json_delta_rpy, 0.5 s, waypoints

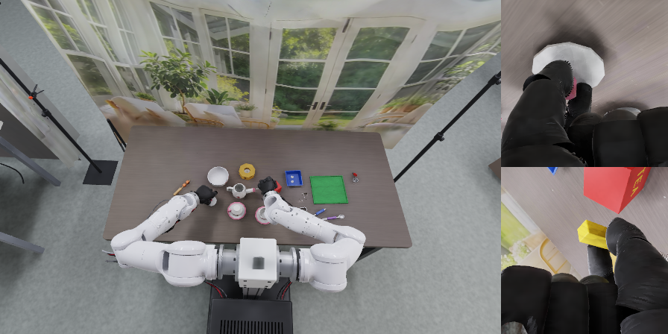R 457 -68 123, 27 7 -96, -94 -18 -27, 9, tips 17 -131 190, 17 -154 185, -3 -123 118, 10 -123 107, 24 -121 99. L 413 233 23, -12 -39 -91, 98 -17 -5, 10, tips -14 130 193, -16 149 190, -28 122 116, -12 121 111, 6 120 103. Camera -155 36 1408, 49 -1 -87, 2 -100 2

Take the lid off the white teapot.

{"right": {"position": {"x": 0.0, "y": 0.2, "z": 0.0}, "rotation": {"roll": 0.0, "pitch": 0.0, "yaw": -0.1}, "grip": 0.00, "thumb": {"thumb_x": -0.4, "thumb_y": -0.4, "thumb_z": -0.1}, "index": {"index_x": -0.3, "index_y": -0.9, "index_z": 0.6}}, "left": {"position": {"x": 0.0, "y": 0.9, "z": -2.2}, "rotation": {"roll": 0.3, "pitch": -0.4, "yaw": -0.1}, "grip": 0.31, "thumb": {"thumb_x": -6.0, "thumb_y": -6.2, "thumb_z": 3.2}, "index": {"index_x": -3.6, "index_y": 7.5, "index_z": 4.2}}}
